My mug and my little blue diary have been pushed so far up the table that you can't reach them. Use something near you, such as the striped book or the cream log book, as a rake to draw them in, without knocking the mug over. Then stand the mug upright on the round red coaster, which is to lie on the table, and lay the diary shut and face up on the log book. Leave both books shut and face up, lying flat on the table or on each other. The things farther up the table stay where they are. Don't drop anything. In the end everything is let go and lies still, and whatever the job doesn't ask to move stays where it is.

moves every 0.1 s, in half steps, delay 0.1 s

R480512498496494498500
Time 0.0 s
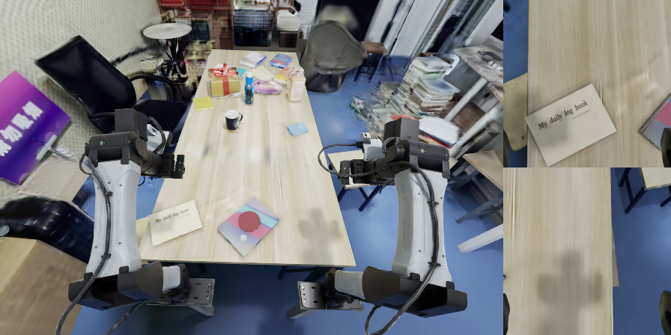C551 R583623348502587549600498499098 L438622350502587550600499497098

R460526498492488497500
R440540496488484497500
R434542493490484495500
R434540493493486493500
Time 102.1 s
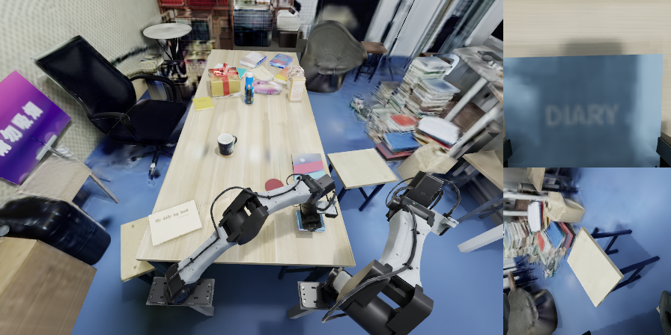C551 R640644336570559540459579455098 L564693344529596495500494400081

L408434517509486491490
L406450513509488495490
L405460506506488497490
L435462507509492495490
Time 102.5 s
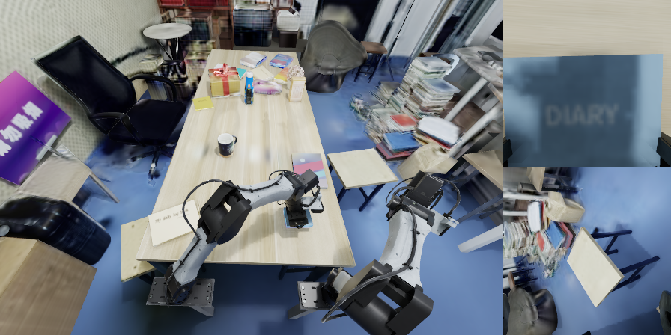C551 R640644336570559540459579455098 L548688344530595497507495400081

L435460509509492493490
L427462509509492493490
L409464507509492495490
L433462511509492495490
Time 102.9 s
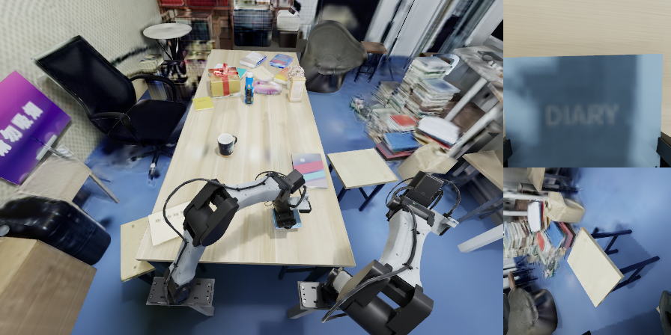C551 R640644336570559540459579455098 L538688344531595498510495401081

L435464509511494495490
L427470505509494495490
L409472503509492495490
L433470509509494495490
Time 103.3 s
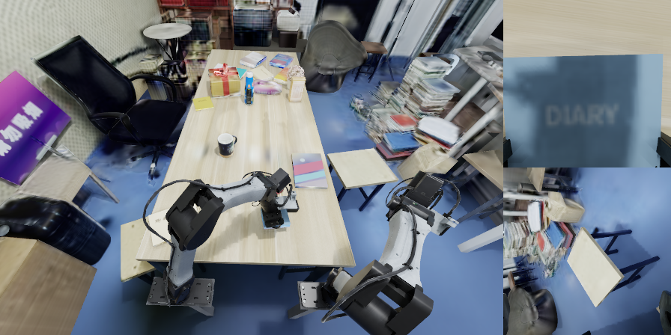C551 R640644336570559540459579455098 L525687344531595500515495401081

L435470507511494495490
L427474503509494495490
L407478501508492497490
L433476507508494497490
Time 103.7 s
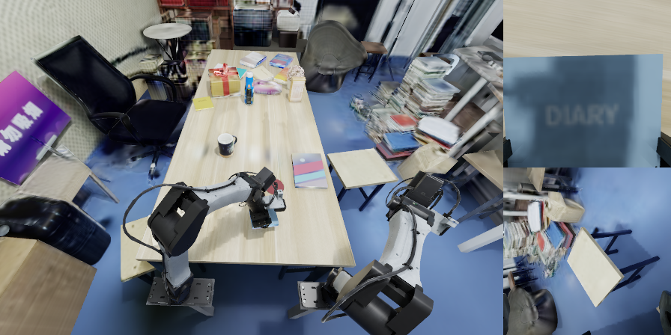C551 R640644336570559540459579455098 L515687343531595501518495402081

L435476505510496497490
L428482501508496497490
L408484499508492497490
L432482501508494497490
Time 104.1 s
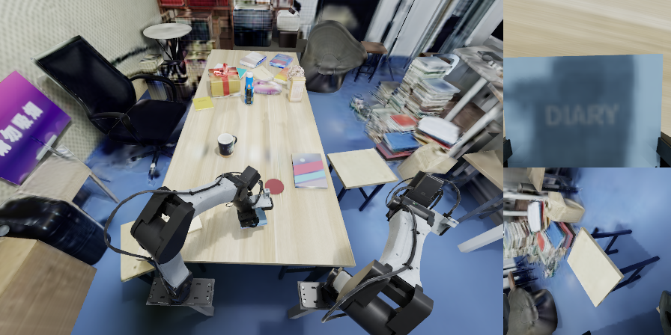C551 R640644336570559540459579455098 L504686344531595503521496402081

L434482499508496497490
L426484494506498499490
L408488495506494499490
L432486495508498499490
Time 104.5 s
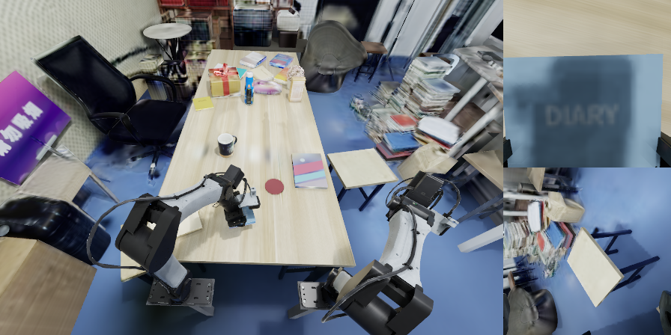C551 R640644336570559540459579455098 L492686344532595505525496403081

L434488493508498499490
L427490490506498501490
L409492489504496500490
L433492491506498501490
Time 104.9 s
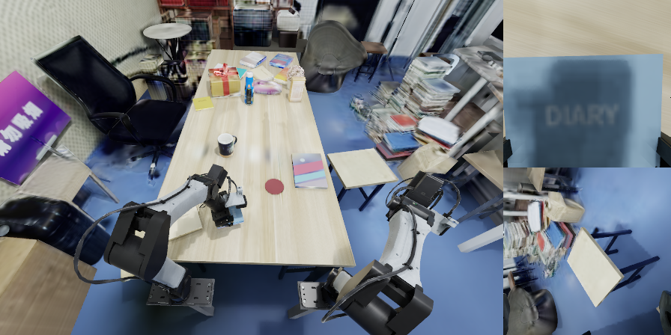C551 R640644336570559540459579455098 L480685344532595506529496404081

L437492491508500501490
L429492489506500501490
L411494487506496501490
L435494489506500501490
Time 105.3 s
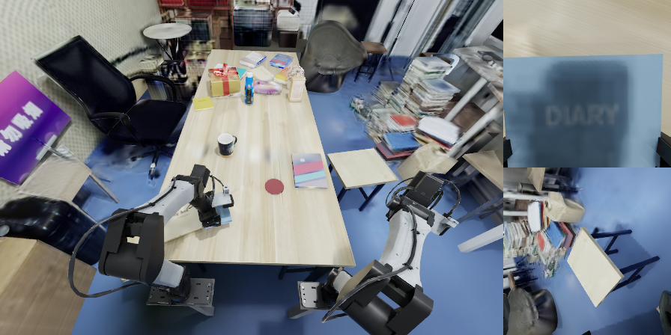C551 R640644336570559540459579455098 L469685344532595507533496406081

L439494488506502501490
L431494487506500501490
L415494487506496501490
L439494490506500503490
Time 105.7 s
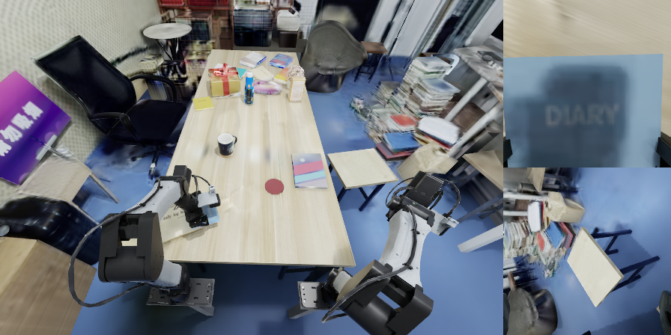C551 R640644336570559540459579455098 L457685344532594509536497407081

L441494490506502503490
L431494491506500503490
L418494492
L436494497506502503490
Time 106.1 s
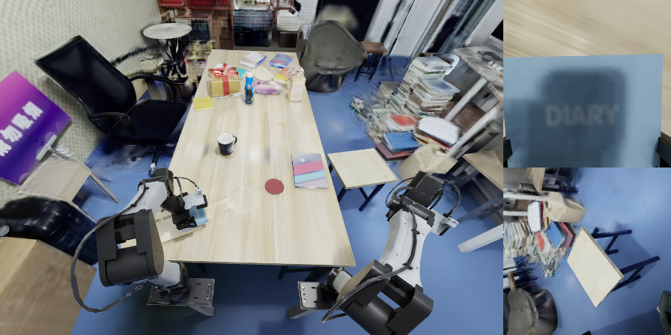C551 R640644336570559540459579455098 L445686342531594511540497408081

L445490504506502503490
L451488505506502503490
L451488505506500503490
L457488504506500503490
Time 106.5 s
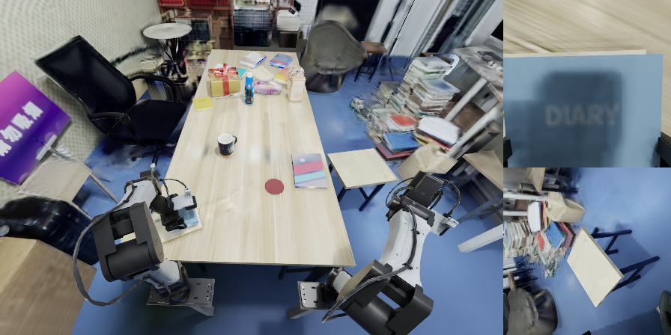C551 R640644336570559540459579455098 L437686341532594511540497409081

L465488504506500503490
L472488503
L474488503
L474488503
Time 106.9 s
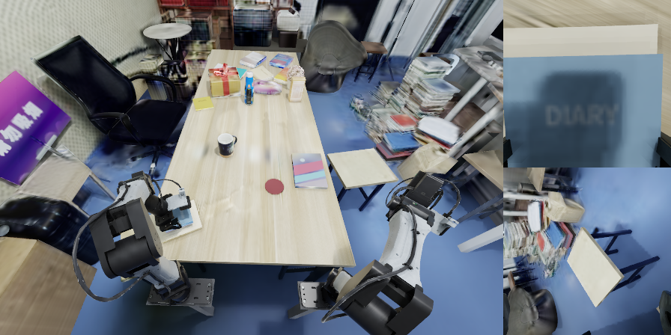C551 R640644336570559540459579455098 L432686341531594511540498409081

L474488503
L474488503504498502490
L479488504
L485488505
